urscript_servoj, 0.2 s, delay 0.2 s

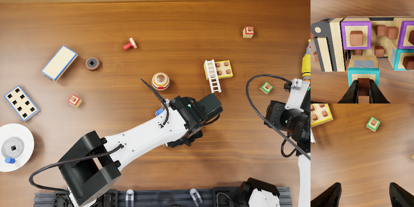R joints -19 56 54 -58 -2 -5, 233 -318 195, 49 -11 -87, -24 -97 -1, 53. L joints -56 108 81 -62 1 -73, 184 -51 89, -1 -4 -100, 26 -97 4, 13. Camera 33 30 903, 31 0 -95, -2 -100 0
servoj([-0.3310, 0.9859, 0.9507, -1.0036, -0.0320, -0.0803]) # right
rq_move(114) # right
servoj([-0.9836, 1.8878, 1.4214, -1.0750, 0.0203, -1.2713]) # left
rq_move(221) # left

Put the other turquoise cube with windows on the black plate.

rq_move(112) # right
servoj([-0.9790, 1.9145, 1.4212, -1.0773, -0.0039, -1.2666]) # left
rq_move(255) # left
